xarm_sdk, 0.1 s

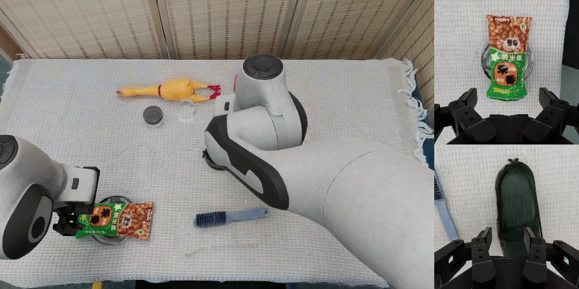R 572 -89 148, 0 0 -100, 100 -5 0, 45. L 376 299 169, 0 0 -100, -100 -5 0, 85. Camera 224 -29 893, 42 2 -91, 6 -100 0
right.set_servo_cartesian([571.6, -89.4, 147.8, 179.9, 0.2, 87.3])
right.set_gripper_position(449)
left.set_servo_cartesian([375.6, 299.0, 169.1, -179.9, 0.1, -87.1])
left.set_gripper_position(847)

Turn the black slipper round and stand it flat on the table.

right.set_servo_cartesian([566.4, -89.2, 149.9, 180.1, 0.0, 87.3])
right.set_gripper_position(447)
left.set_servo_cartesian([375.6, 298.9, 169.1, -180.0, 0.0, -87.1])
left.set_gripper_position(850)
